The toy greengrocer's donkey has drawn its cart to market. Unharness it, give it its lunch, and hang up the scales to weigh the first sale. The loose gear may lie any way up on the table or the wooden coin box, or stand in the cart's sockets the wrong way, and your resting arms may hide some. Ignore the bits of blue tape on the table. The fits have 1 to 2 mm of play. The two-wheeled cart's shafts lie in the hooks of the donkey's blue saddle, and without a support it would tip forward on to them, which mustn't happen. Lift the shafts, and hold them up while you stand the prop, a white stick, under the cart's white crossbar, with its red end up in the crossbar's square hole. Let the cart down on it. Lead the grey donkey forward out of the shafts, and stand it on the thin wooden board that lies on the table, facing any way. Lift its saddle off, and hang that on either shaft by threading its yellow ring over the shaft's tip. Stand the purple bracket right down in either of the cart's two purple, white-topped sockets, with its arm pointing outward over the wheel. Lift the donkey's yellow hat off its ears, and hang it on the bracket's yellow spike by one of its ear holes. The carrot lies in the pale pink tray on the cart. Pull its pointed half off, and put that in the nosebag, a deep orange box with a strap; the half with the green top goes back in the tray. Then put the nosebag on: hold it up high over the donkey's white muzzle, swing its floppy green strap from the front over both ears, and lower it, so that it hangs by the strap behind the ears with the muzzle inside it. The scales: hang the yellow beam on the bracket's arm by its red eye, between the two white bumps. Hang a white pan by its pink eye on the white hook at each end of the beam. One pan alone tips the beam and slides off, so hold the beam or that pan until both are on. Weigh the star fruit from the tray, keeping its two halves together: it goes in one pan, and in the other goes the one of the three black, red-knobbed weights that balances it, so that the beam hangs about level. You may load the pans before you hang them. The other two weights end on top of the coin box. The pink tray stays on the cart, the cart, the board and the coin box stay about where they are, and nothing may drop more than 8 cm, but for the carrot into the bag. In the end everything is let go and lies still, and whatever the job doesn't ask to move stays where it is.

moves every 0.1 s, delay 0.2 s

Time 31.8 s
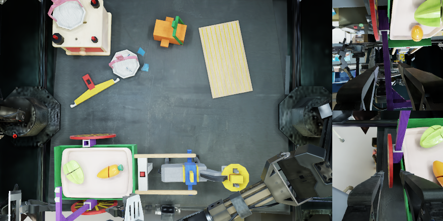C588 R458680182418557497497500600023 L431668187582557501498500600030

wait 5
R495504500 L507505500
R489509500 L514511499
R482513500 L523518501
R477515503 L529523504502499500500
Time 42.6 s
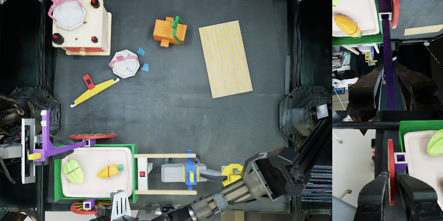C588 R449687182418557498497500600007 L441665232581558503498498600012

L501503500
L500504500
L500504500
L500504500
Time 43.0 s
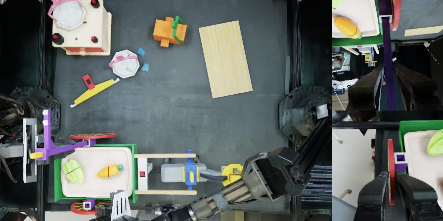C588 R449687182418557498497500600007 L441666233581558503498499600012

L500504500
L501505500
L501503500
hold
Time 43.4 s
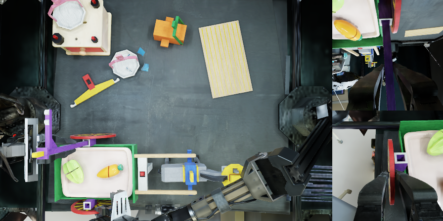C588 R449687182418557498497500600007 L441667233581558502498499600012

hold
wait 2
L500504500
L500509500
L501511500
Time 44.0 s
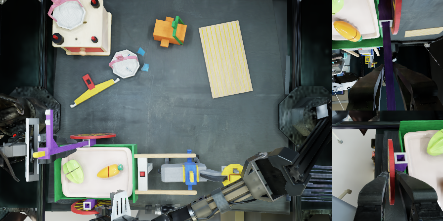C588 R449687182418557498497500600007 L441668233581558502498499600012

L501512500
L501512500
L501513500
L501513500
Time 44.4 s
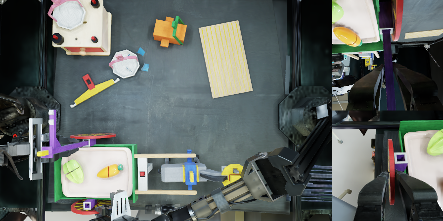C588 R449687182418557498497500600007 L442672233582558502498499600012

L501513500
L501508500
L500503500
hold
